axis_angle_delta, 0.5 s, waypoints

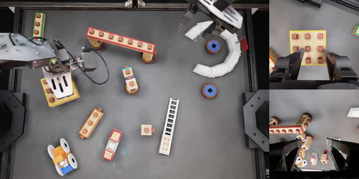R 238 -152 190, -15 36 -92, -47 -85 -26, 50. L 120 244 85, -10 25 -96, 94 35 -1, 45. Camera 3 0 712, 14 0 -99, 0 -100 0

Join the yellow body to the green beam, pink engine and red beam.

right rotation: 0.71 -0.69 -0.10 0.1; gripper: 5.1
left position: 14.4 10.3 1.9; rotation: -0.04 -0.02 -1.00 22.9; gripper: 0.0
